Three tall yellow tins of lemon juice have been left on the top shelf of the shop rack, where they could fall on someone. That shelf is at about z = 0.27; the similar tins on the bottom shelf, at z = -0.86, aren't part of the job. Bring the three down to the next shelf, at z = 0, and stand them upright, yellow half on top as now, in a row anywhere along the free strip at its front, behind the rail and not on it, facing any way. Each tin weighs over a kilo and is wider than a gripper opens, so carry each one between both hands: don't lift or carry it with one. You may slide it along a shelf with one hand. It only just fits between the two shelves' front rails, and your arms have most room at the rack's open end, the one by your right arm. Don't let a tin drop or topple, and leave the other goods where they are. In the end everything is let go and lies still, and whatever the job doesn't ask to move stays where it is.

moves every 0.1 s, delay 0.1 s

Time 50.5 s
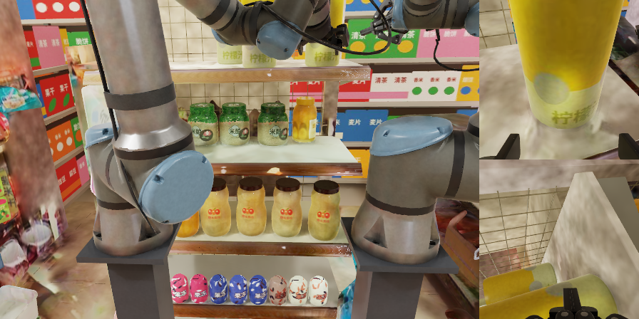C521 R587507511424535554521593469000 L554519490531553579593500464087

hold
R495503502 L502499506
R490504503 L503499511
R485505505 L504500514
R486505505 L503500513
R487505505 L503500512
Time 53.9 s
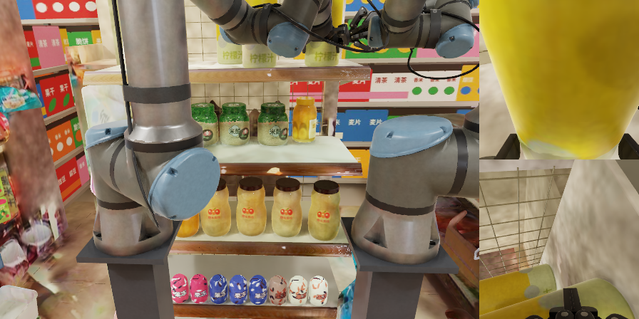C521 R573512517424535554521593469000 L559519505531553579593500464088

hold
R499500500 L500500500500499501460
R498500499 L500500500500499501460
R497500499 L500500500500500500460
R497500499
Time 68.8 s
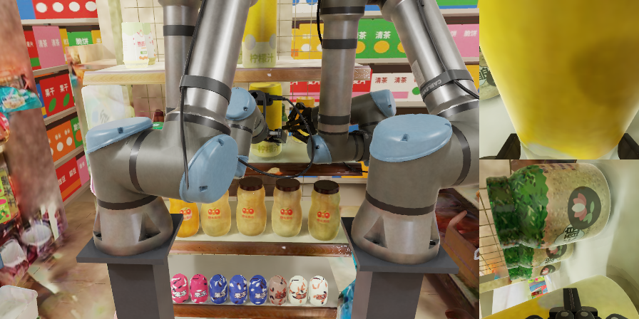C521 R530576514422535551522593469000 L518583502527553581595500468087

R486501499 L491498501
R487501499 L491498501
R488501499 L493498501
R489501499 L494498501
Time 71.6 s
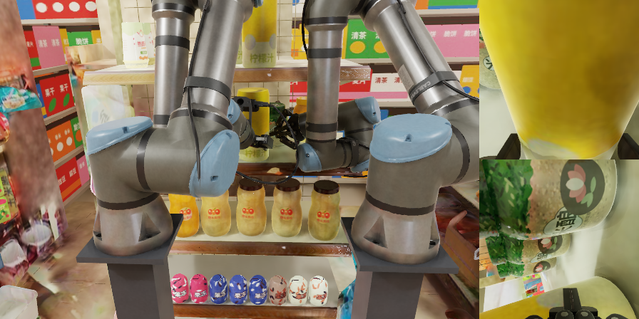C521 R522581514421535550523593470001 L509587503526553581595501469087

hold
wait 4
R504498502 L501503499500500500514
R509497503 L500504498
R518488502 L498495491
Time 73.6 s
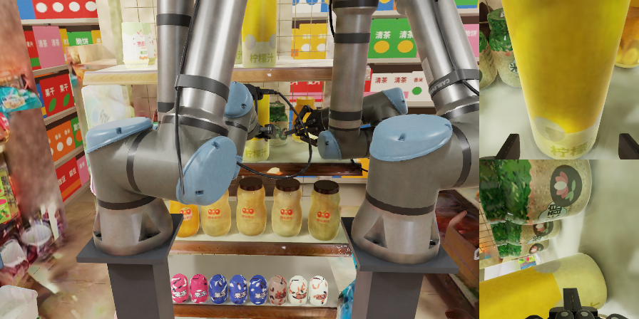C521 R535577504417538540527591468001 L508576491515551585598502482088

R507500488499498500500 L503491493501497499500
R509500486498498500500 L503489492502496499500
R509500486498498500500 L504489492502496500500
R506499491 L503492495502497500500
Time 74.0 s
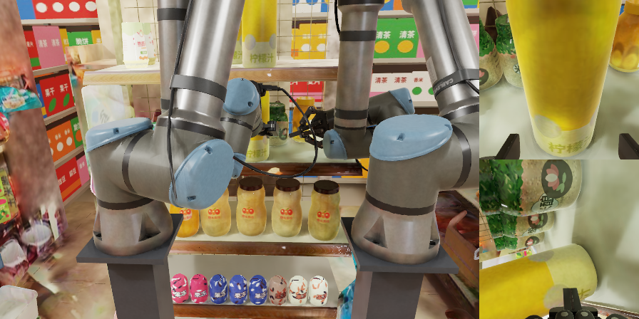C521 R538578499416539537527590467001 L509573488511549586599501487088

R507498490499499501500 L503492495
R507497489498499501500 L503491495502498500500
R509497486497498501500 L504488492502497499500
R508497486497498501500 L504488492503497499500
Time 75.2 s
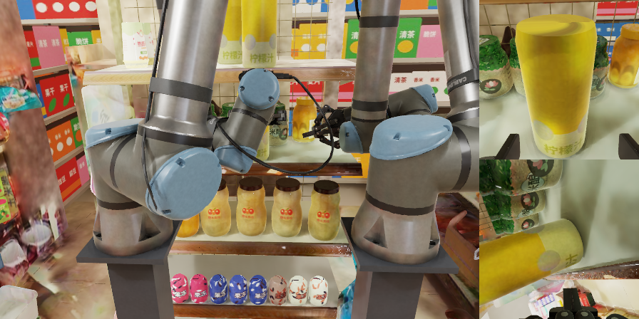C521 R545574487413538532525589461001 L512563482504543590600502495088

R513478480498501503500 L507482491503497500500
R509484486499501502500 L505487495
R506489490499502501500 L504491497502499500500
R506489490 L504491497
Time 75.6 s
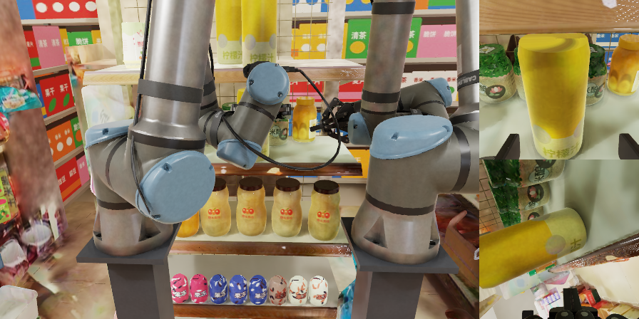C521 R549567481413536533522589459001 L514558480501541591600502498088

R506488489499502502500 L504491496502499500500
R505491492 L503494497
R505492493499501502500 L503494498
R505491493499501501500 L503493498501500500500
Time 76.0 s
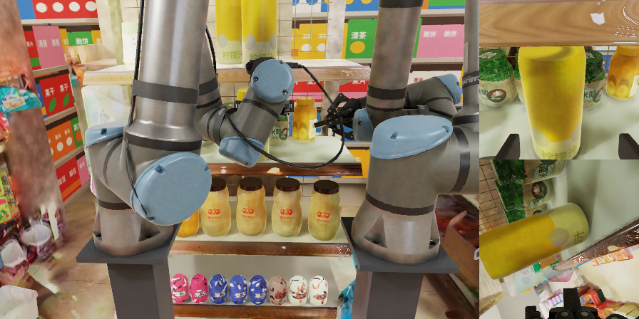C521 R551564478413535534519588458001 L515556479500539592600502499088

R506488490499502501500 L504490498
R506488490499503501500 L504491497502499500500
R506488490499503502500 L503491497
R504492493 L503494498
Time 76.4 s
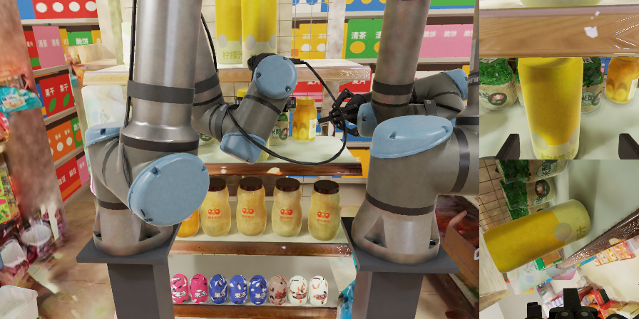C521 R553560474413534536517588456001 L516553478500538593600503499088

R506484490499502502500 L503489498501500501500
R509476486499504502500 L505484497502500501500
R510465485501505502500 L506479496
R508466488502505501500 L506480496502500501500
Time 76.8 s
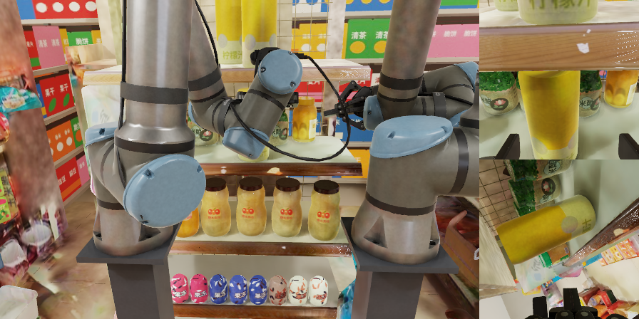C521 R555552470414532540512588454001 L517548477499536593600504500088

R503472494502502500500 L505484498
R501479497502501500500 L504488499
R499483501 L503491500
R499483501502500500500 L502491499
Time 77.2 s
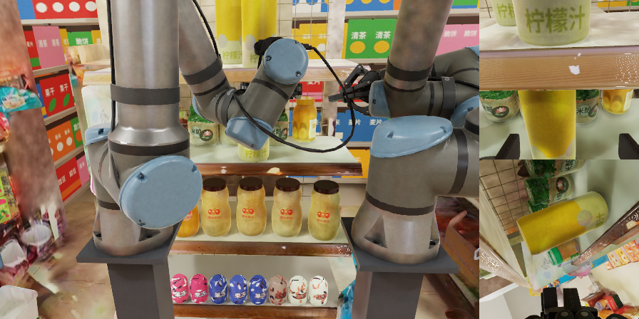C521 R556543468415531542511589456001 L518543476499535594600505500088

R499486501 L502492499
R498487502502500499500 L502493500501501500500
R498486504 L502492500
R497484505502499499500 L502492500
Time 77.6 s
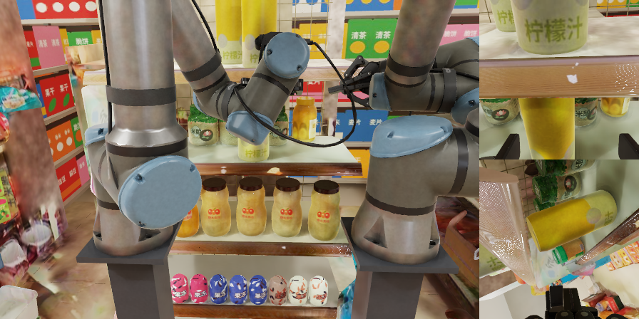C521 R555538469415531543512590458001 L519541476499535594600505499088

R497484505502498499500 L501492500
R497485504502498499500 L502492501
R497485506502499499500 L501492501
R497486508 L501493501501501500500
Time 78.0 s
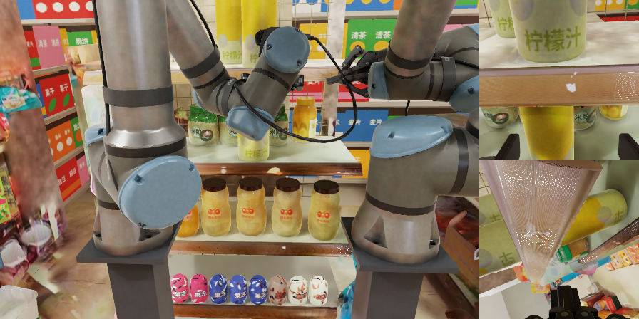C521 R554533470415531542514591460001 L519538476499535594600505499088

R496486509502499498500 L501493501
R496486508 L501493501
R496486508502499498500 L501493501
R498490506 L501494501
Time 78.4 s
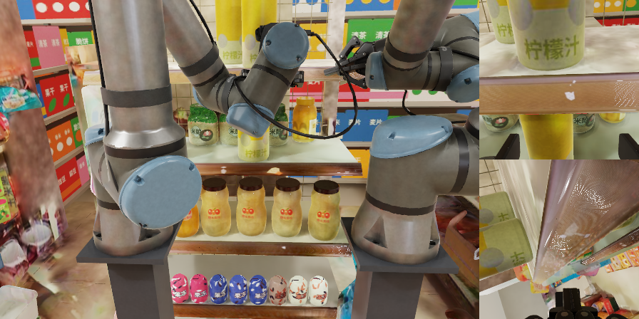C521 R553528473415532541516591462001 L519536476500534594600505498088

R498490507501499499500 L501494502
R497490509501499498500 L500494502500501500500
R496487511 L500493502
R496488511501499498500 L501493502
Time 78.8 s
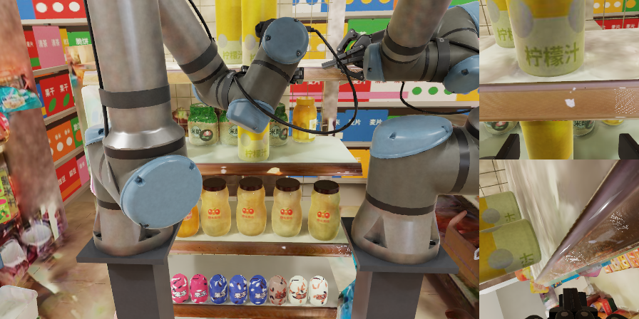C521 R552524477415533541518591464001 L519534477501534594600505497088

R496488511 L501494502500501500500
R497489509501499498500 L501494502
R497490509 L500495502501501499500
R497489510501499498500 L499495502
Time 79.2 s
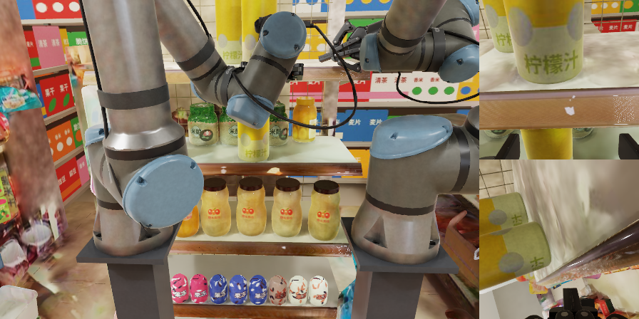C521 R551520480415535540520591464001 L519532478502534594600505497088

R496488512 L499494503
R496488512501498498500 L499494502
R496489511 L500494502500501500500
R497490510 L500494502
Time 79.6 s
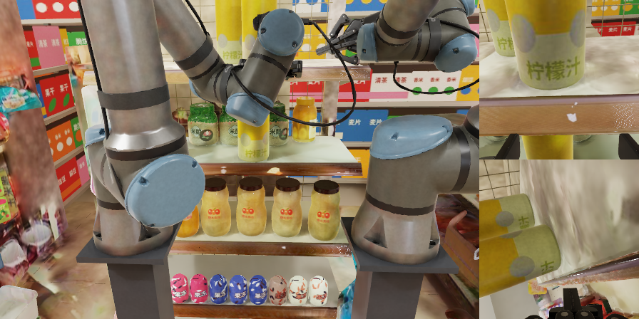C521 R550516484415536539523591466001 L519530479502533594600505496088

R497491510501500499500 L500495503
R497490511 L499494503501501499500
R496490512501499498500 L499494504
R496489513 L499493503
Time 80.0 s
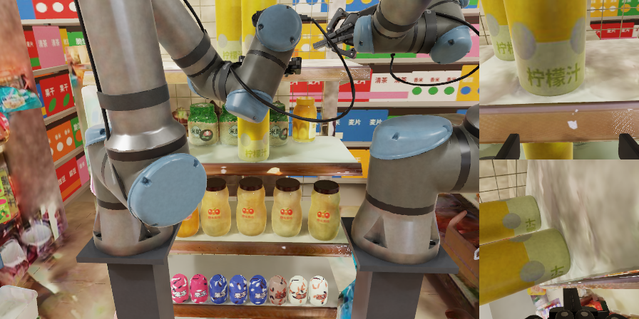C521 R549513488416537539524591466001 L518529480504532595600504495088

R496490513501498498500 L499494503
R498493509 L500495502
R497494510 L499495503501501499500
R496495511 L499495504
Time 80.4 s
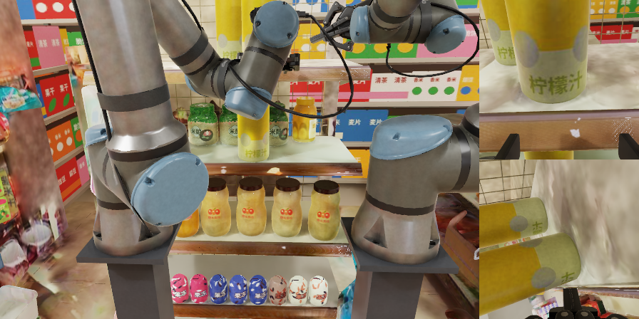C521 R548510492416538538526591467001 L518527481504532595600504495088

R495493515501499499500 L498493505
R496493514 L498494504501501499500
R497494512500498498500 L499494503
R496496512 L499494503
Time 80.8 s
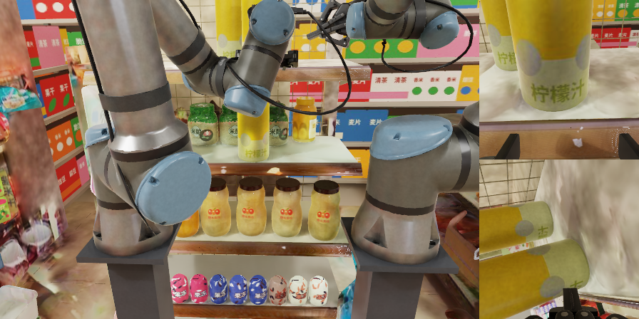C521 R546508497416539537528591468001 L517525482506531595600502493088

R496497514 L498494504
R495497516500499499500 L498493505501501499500
R495496516501498499500 L498493505
R496497512 L499495503
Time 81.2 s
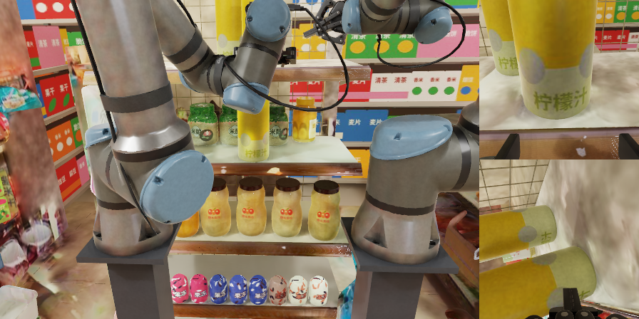C521 R544507502416540536530590469001 L517523484507530595600502493088

R496499511 L498495503501500500500
R496498511500499499500 L498495503
R496498512 L498494504502501499500
R497498511500498499500 L499495504
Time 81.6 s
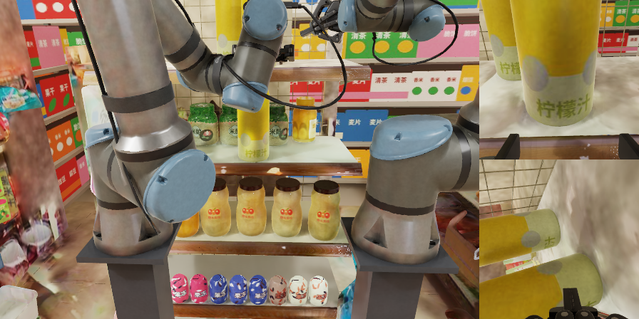C521 R543506506416541535531590469001 L516521485507529595600502492088

R497500510 L499495503
R497499509 L499497502
R498499507 L499496502
R498499507 L499497502501501499500
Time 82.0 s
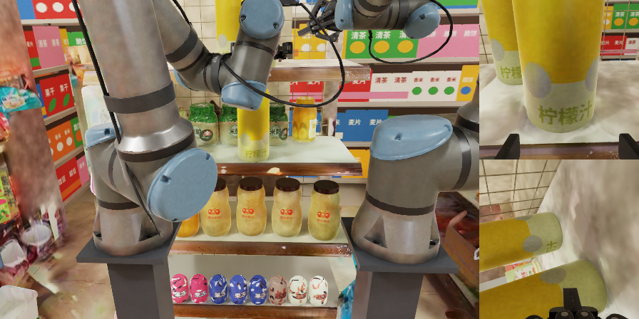C521 R542506509415541534531590470001 L515520486507528596600501492088

R498499506500499499500 L499496502
R498499506 L499497502
R498499506 L500497501
R498500506 L500498501
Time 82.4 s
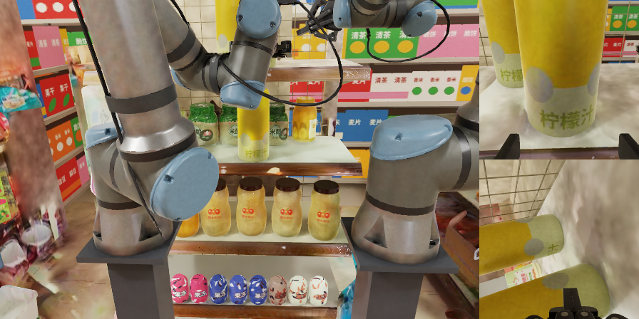C521 R542506511415542533532590470001 L515520487508528596600501491088

R498499505501499500500 L500497501
R499499504 L500497501501500500500
R499499504 L500497501
R499500504 L500498501
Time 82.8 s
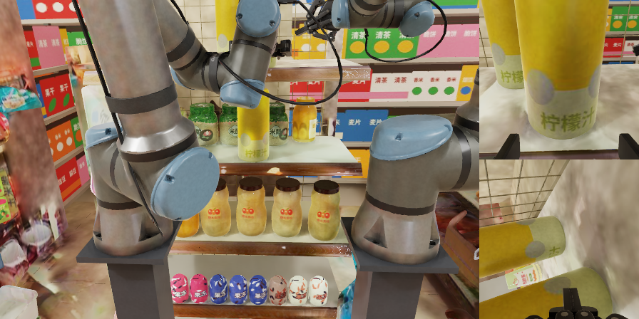C521 R541506513415542532533590471001 L515519487508527596600501491088

R499500503 L500498501
R499499503 L500498501
R499499503 L500498501
R499499503 L500498501501501500500
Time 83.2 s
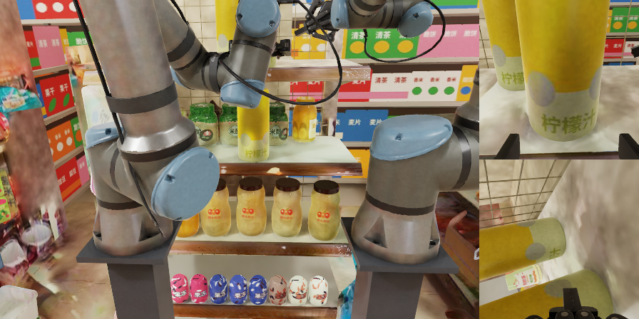C521 R541506514415542532533590471001 L515519487508527596600501491088

R499500503 L500498501
R499499503 L500498501
R499499503500499500500 L500499501
R499499503
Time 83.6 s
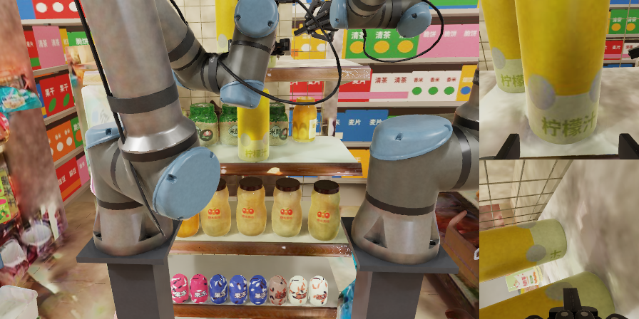C521 R540506515415542532533590471001 L514518488509526596600501490088

R499499503 L500498501
R499499503 L500498501
R500499502 L500498501
hold
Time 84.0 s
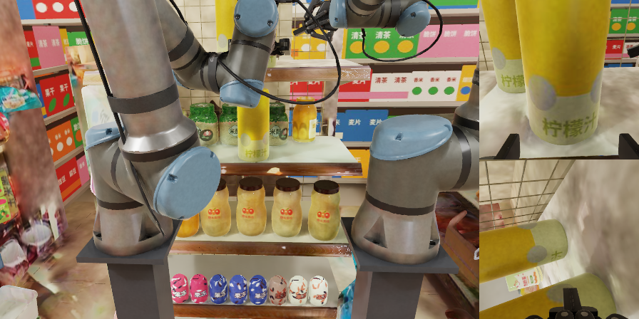C521 R540506516415542531533590471001 L514518488509526596600501490088

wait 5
R494502501 L499500505
R488504501 L499500511
R484506501 L499500515
R486507501 L500500514
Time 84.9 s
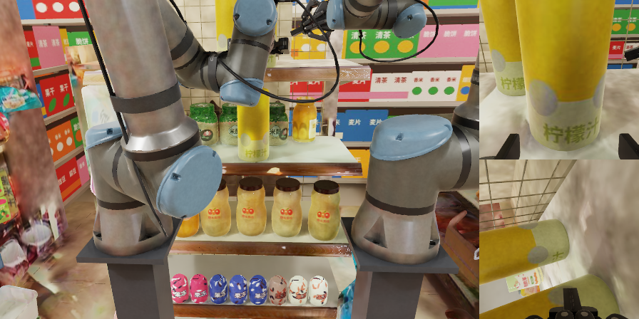C521 R537507516415541532533590471001 L514518491509526596600501490088

R487506501 L499500513
R488506501 L499500512
R489505500 L499501511
R490505500 L500501510
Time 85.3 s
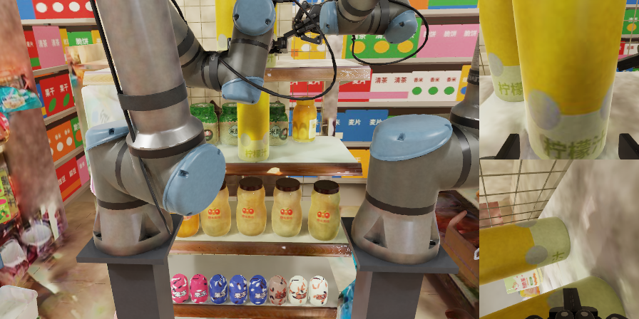C521 R533509517415541532533590471001 L514517495509526596600501490088

R492504500 L500501508
R493504501 L500501507
R494503501 L500501506
R494503500 L501500507
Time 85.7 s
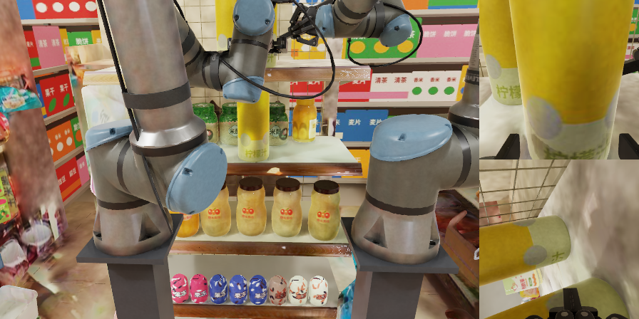C521 R530510517415541532533590471001 L514518498509526596600501490088

R494503500 L501500507
R495503500 L501501506
R495503500 L500501505
R496503500 L500501505
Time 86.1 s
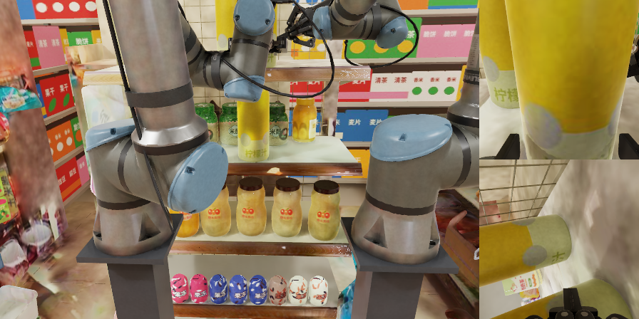C521 R528510518415541532533590471001 L514518500509526596600501490088

R496503500 L500500505
R497502500 L500501504
R497502499 L501500504
R497502499 L500501503
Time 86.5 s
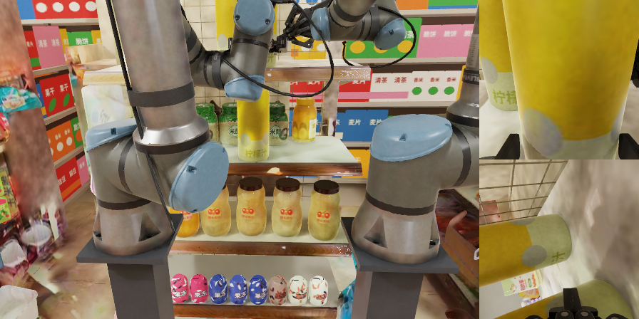C521 R527511518415541532533590471001 L514517502509526596600501490088

R497503500 L501501503
R497502500 L500501503
R497502500 L500501503
R497502500 L500500503
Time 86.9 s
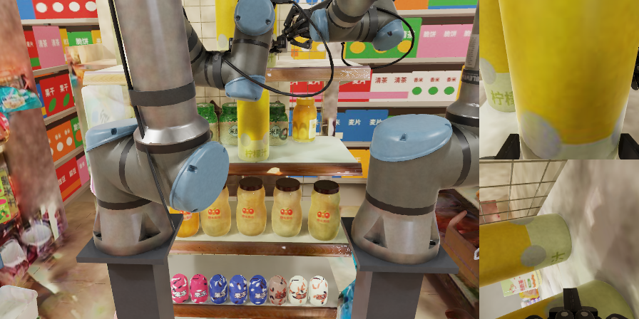C521 R526511518415542532533590471001 L514517503509526596600501490088

R498502500 L500501503
R498502500 L500501503
R498502499 L500501503
R497502499 L500501503
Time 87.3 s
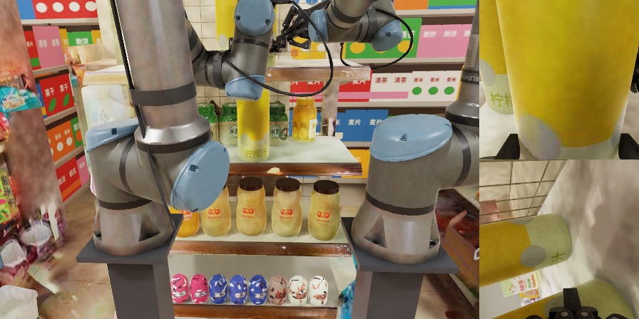C521 R526512518415541532533590471001 L515517504509526596600501490088

R497502499 L500501504
R498502500 L500501503
R499502500
hold
